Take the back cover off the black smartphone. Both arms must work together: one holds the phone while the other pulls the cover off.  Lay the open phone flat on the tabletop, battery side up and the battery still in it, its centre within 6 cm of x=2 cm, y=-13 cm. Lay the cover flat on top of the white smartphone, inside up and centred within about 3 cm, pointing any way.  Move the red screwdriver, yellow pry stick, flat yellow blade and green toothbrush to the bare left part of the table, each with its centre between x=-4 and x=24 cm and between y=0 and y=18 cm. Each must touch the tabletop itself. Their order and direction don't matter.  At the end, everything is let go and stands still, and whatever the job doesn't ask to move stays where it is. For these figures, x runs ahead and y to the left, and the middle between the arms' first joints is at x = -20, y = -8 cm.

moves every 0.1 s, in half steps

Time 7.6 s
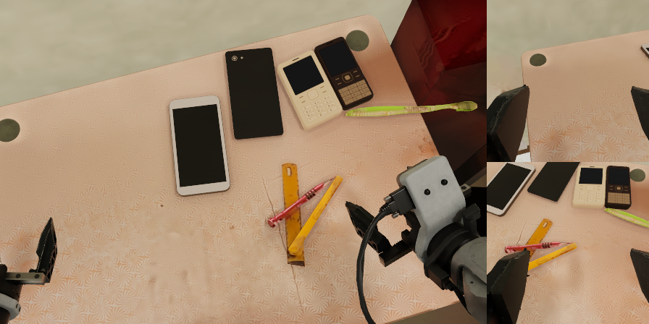C572 R541652296458559569586503550080e574633225 L436656287502532595600497499080e463649206

R514508514489508494460 L500500500500500500460
R528516531477516490460 L500500500500500500460
R539524536468522487472 L500500500500500500460
R546530531464524486491e495494588 L500500500500500500477
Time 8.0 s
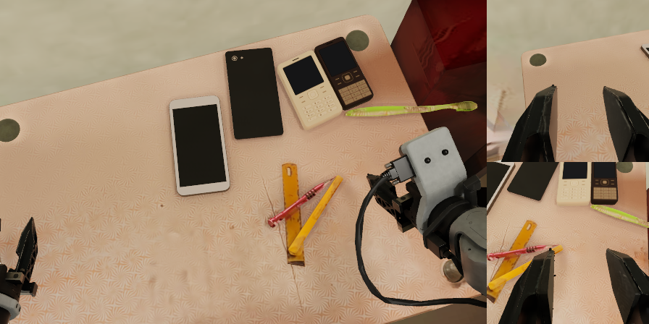C572 R545653303468568566591502542040e572635237 L436656287502532595600497499031e463649206

R544532527464522486500e509476572 L500500500500500500490
R537526522467518489500
R524522516473514494500
R511514508484508498500
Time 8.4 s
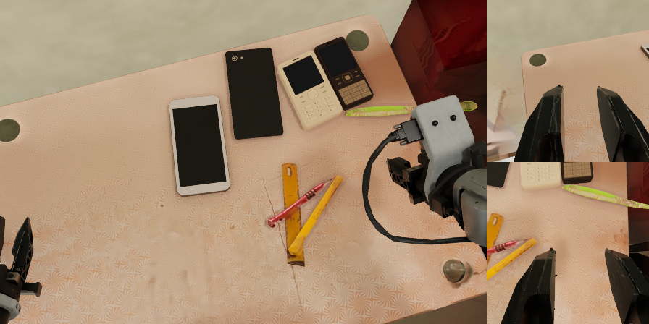C572 R552657307480580556595502531039e574631247 L436656287502532595600497499026e463649206

R509510507488506498500
R508506511490504498500
R508502513490504498500e511476522
R510502512490506497500e511474518
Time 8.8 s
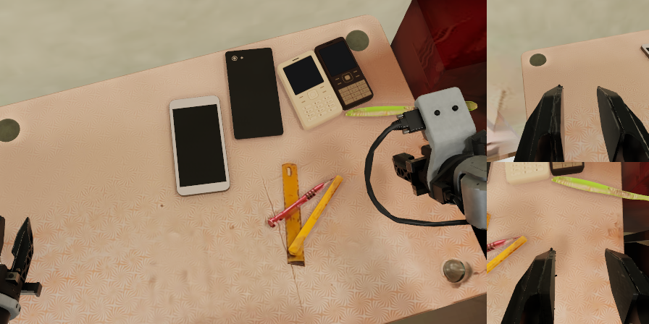C572 R555659309485584551596501527039e574628251 L436656287502532595600497499026e463649206

R506502513492506499500
R502502514492504501500
R506500513494504499500
R505498509
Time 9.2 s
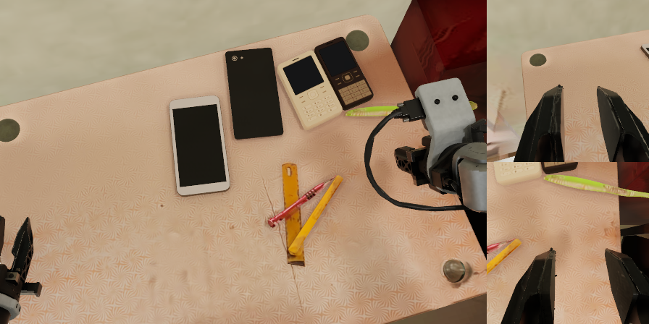C572 R556660311487587548597501524039e575626253 L436656287502532595600497499026e463649206

R503496505e510484503
R499492504e510484502
R495492503
R493494503
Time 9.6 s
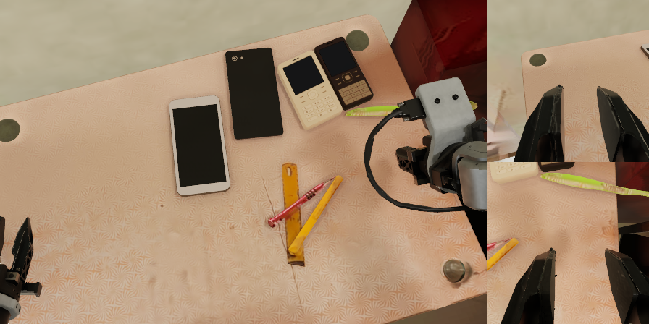C572 R556660311488587547597500524039e576625253 L436656287502532595600497499026e463649206

R497494504
R499494504
R499494504
R497494504
